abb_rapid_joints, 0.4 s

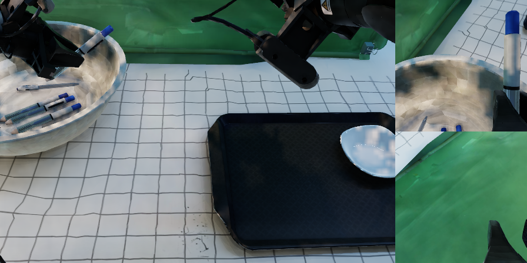R joints 38 90 -84 -44 33 -91, 429 -71 322, 88 20 -43, 9 82 57, 26. L joints 12 109 -90 -54 60 98, 484 246 187, 48 -60 -64, -85 -51 -16, 13. Camera 9 48 518, 67 -3 -74, -1 -100 3
T_ROB_R: MoveAbsJ [37.9,89.7,-84.3,-43.7,33.2,-91.0], vmax, fine, tool0;
T_ROB_R: g_MoveTo 26.3;
T_ROB_L: MoveAbsJ [12.3,109.4,-90.2,-53.8,60.5,98.0], vmax, fine, tool0;
T_ROB_L: g_MoveTo 13.3;

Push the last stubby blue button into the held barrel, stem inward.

T_ROB_R: g_MoveTo 26.5;
T_ROB_L: MoveAbsJ [17.3,114.7,-97.6,-46.0,60.3,97.3], vmax, fine, tool0;
T_ROB_L: g_MoveTo 0.0;
